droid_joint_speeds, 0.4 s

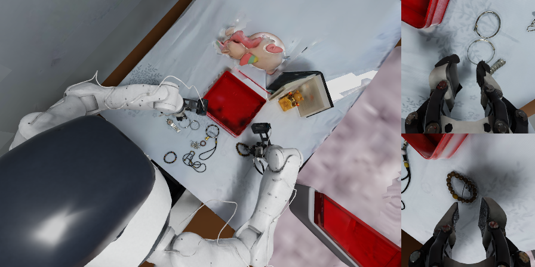R joints -51 -47 57 -84 -26 -24 85, 429 -258 79, 3 33 -94, 69 -69 -22, 30. L joints 55 -64 -40 -104 51 -7 -87, 353 85 79, 11 -17 -98, -85 -53 0, 23. Camera 226 -116 1102, 10 8 -99, 64 -77 0

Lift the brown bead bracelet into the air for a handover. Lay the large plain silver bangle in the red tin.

[0.01, -0.07, -0.22, 0.31, -0.16, -0.13, -0.36, 0.75, -0.02, 0.04, 0.25, 0.30, 0.06, -0.01, 0.41, 0.81]
